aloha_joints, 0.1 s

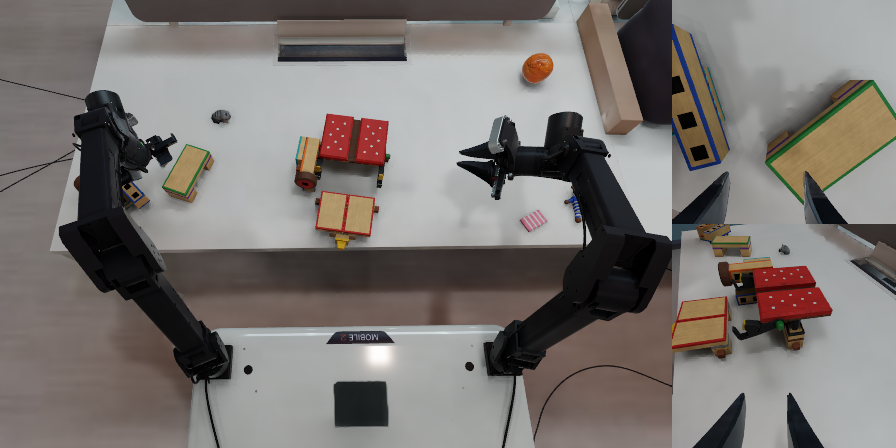R joints -11 100 77 -47 -64 -70, 390 -225 170, 31 85 -42, 94 -34 0, 29. L joints 21 111 98 -60 1 -10, 405 461 107, 22 10 -97, 52 -85 3, 49. Camera -42 57 907, 36 -1 -93, -1 -100 1
[0.371, 1.939, 1.705, -1.055, 0.010, -0.174, 0.56, -0.193, 1.744, 1.336, -0.822, -1.113, -1.227, 0.33]

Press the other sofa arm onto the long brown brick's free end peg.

[0.423, 1.988, 1.757, -1.102, 0.030, -0.146, 0.56, -0.193, 1.744, 1.336, -0.822, -1.113, -1.227, 0.33]
